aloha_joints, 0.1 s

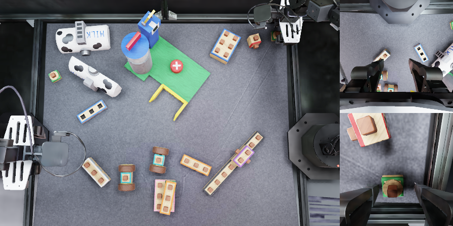R joints -74 17 19 3 53 -76, 373 -369 14, -1 0 -100, 100 0 -1, 52. L joints -6 -37 37 0 89 -5, -11 306 200, 0 -3 -100, 100 0 0, 53. Camera 2 -9 844, 12 0 -99, 0 -100 0
[-0.106, -0.651, 0.641, 0.005, 1.551, -0.084, 0.98, -1.294, 0.296, 0.333, 0.059, 0.921, -1.334, 0.97]

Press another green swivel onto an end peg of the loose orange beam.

[-0.106, -0.635, 0.643, 0.010, 1.552, -0.086, 1.00, -1.294, 0.295, 0.331, 0.059, 0.924, -1.339, 0.20]
